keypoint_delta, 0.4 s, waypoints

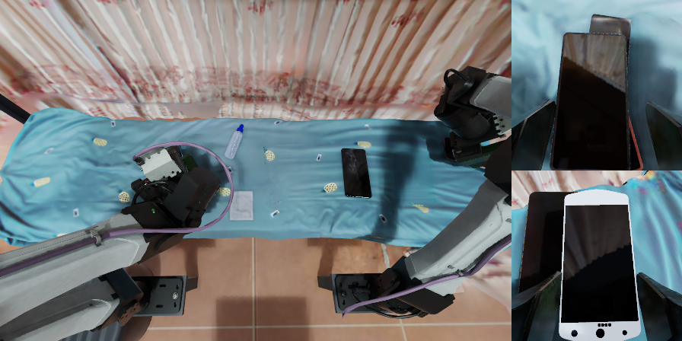R 596 488 281, 85 43 -32, -33 -5 -94, 70. L -213 506 214, -47 40 79, 85 -4 53, 87. Camera 563, 0 91 42, 100 0 0

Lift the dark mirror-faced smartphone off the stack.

R522507527496492482510500523 L498505498506505500498503497
